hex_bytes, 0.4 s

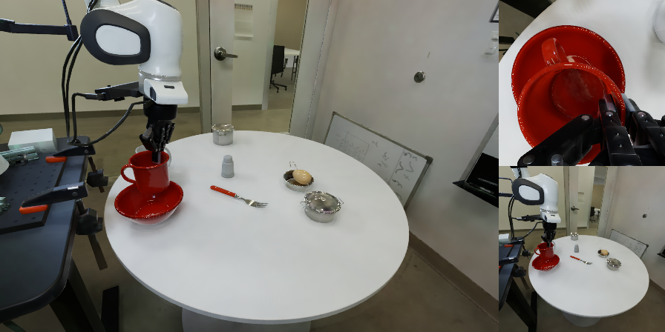R -221 301 554, -17 99 -3, 19 7 98, 9. Camera 440, 3 49 87, 100 -5 0

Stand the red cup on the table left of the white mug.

8158AA72A800800800FFE
